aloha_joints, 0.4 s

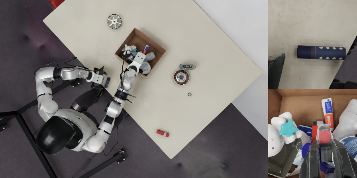R joints -79 0 -12 70 12 41 -8, 492 -36 96, 76 17 -63, 13 -99 -11, 15. L joints -49 59 -47 -21 -51 54 -27, 267 52 61, 19 -62 -77, -95 -31 2, 80. Camera 295 -150 1186, 4 3 -100, 60 -80 0
[-0.850, 1.023, -0.812, -0.375, -0.887, 0.943, -0.476, 0.97, -1.385, -0.004, -0.211, 1.224, 0.205, 0.724, -0.136, 0.18]

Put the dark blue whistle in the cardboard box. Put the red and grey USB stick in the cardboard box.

[-0.828, 1.040, -0.807, -0.386, -0.887, 0.933, -0.470, 0.97, -1.368, 0.004, -0.181, 1.199, 0.202, 0.718, -0.128, 0.00]
